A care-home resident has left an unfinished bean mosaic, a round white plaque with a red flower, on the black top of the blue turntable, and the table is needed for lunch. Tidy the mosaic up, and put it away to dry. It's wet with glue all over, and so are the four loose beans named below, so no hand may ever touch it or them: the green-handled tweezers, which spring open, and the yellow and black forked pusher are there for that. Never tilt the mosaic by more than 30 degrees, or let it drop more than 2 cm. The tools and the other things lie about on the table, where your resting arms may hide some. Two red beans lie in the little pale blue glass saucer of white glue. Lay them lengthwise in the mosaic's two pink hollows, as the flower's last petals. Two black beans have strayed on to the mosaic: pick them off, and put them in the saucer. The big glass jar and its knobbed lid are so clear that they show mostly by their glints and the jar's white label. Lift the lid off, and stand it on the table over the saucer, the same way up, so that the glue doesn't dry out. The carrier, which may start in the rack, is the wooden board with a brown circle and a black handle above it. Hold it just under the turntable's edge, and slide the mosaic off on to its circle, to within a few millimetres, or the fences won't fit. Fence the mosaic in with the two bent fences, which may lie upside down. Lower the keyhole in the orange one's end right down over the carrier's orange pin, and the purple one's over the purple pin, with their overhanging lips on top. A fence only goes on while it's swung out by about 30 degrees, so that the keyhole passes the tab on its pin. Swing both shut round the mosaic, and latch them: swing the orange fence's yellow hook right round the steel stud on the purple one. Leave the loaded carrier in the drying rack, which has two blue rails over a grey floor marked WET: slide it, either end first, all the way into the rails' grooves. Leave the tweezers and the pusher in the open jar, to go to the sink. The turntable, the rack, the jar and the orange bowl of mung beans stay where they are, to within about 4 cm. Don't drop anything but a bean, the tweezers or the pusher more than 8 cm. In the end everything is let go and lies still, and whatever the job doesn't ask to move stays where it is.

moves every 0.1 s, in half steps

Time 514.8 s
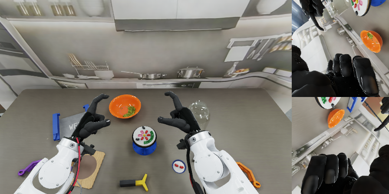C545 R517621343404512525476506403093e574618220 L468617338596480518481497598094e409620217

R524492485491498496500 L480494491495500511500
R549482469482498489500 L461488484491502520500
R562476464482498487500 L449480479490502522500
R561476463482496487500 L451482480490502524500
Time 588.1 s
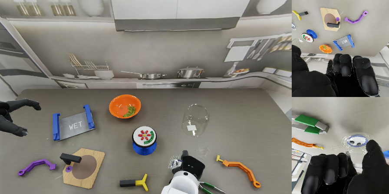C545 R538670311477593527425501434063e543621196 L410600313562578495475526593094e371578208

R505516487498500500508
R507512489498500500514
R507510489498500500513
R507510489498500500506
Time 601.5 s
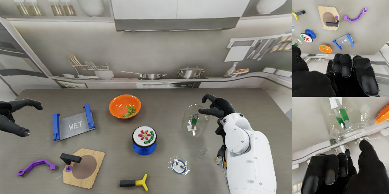C545 R564634363428555543451503413041e554621236 L411603314559581496477522595094e370577208

R501436502 L537566501506520516500
R482438500501496494500 L535566500506520516500
R462444495499492489500 L534568502508522516500
R454446495499490487500 L535566500506520516500
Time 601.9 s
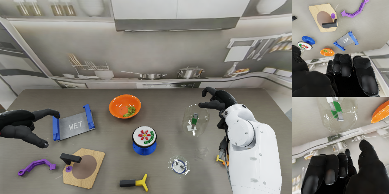C545 R560624362430559540454504411041e554621236 L418616316548588494488513598094e369574210

R442464492500488484500 L531568499504518516489
R429480489498486481500 L527568500506518516489
R419492484495484480500 L523572499506518518500
R447496489497490489500 L513546497501512511500
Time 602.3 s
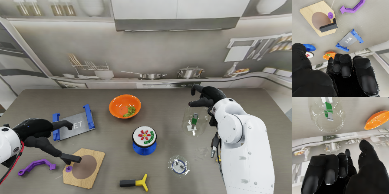C545 R548620360435568532463508408041e553621236 L423628316537593494499507600083e367569216

R449496490499490489500 L509548498501512511470
R438502483496488483500e508500494 L511560505507516514470
R420500480495484480500e507500496 L513576499506518518489
R450500488497490487500 L508548500505512512500
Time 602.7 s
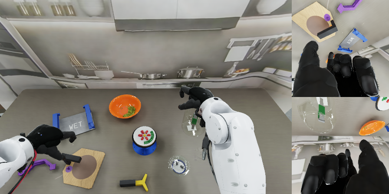C545 R537621357440576525471508405041e554622235 L425639317527596494509503600051e367568222

R453504482499490489500 L514548501504510507491
R445508472498488485500 L509558506509514515491e520572493
R429514464494486482500 L515576499505516514500
R450508475497490489500 L511548499502510509500
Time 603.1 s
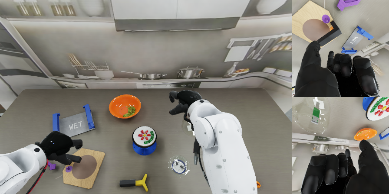C545 R527623352447583519478508403041e553622233 L428651317518598497519500598044e370579221

R456510469498492491500 L504518499
R455520458497492487500 L500502502
R443526449497488487500
R461518466498492493500
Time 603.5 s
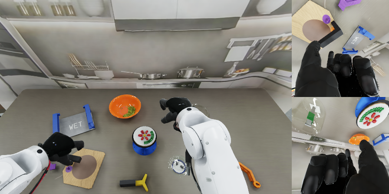C545 R519626344453587515485508402041e552623228 L428652317517598497520500598044e371581221

R468520461498494493500
R466526453498494491500
R455534441496490491500
R469522459498494493500
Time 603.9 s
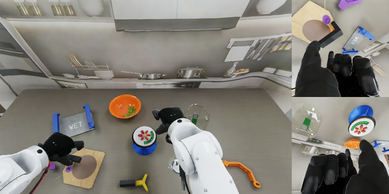C545 R513632336458590511489507401041e553624222 L428652317517598497520500598044e371581221

R471520460498494493500
R464524452498492491500
R457532442496492491500
R469522459498494493500
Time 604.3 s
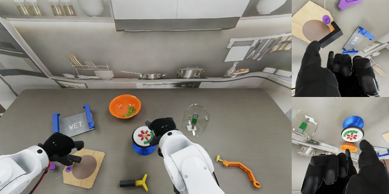C545 R507637327463593508494506400041e553624216 L428652317517598497520500598044e371581221

R469522459498494493500e514498479
R467526451498494491500e514498475
R457532440496490491500
R469522459498492493500
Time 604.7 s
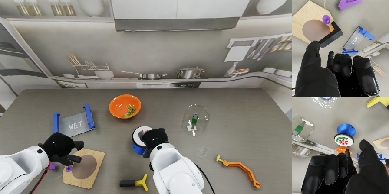C545 R501642318469595505498505400041e555623211 L428652317517598497520500598044e371581221

R471522460498494493500
R467526451498494491500
R457532440496490491500
R469522459497494495500
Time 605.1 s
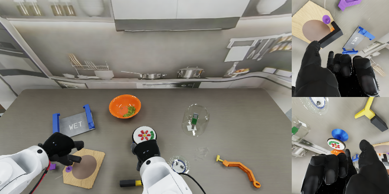C545 R495647309475597502503503400041e555623207 L428652317517598497520500598044e371581221

R471524460497494495500
R466532453498494491500
R462538445496492491500
R471528460497494495500
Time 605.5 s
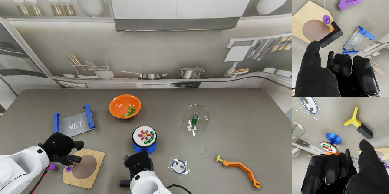C545 R490653301480598500507501400041e555622203 L428652317517598497520500598044e371581221

R481530477
R487534485499498498500
R491534485
R490526489
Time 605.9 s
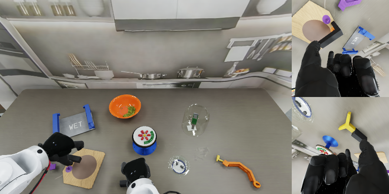C545 R488659298481598499508501400041e555622202 L428652317517598497520500598044e371581221

R492520492
R494518492500498500500
R493514494
R495516495
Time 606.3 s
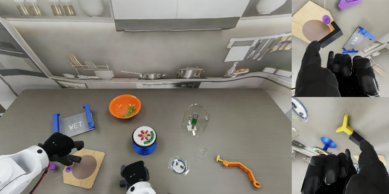C545 R487662297482598499508501400041e555622201 L428652317517598497520500598044e371581221

R495514495499498498500
R495514495
R495506497
R496500501
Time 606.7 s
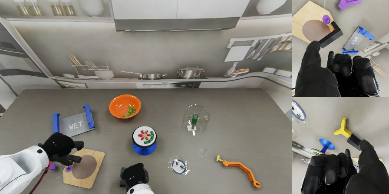C545 R487665296483599498509499400041e555622201 L428652317517598497520500598044e371581221

R496498501
R496498501
R496498501
R496496501
R496498501
hold
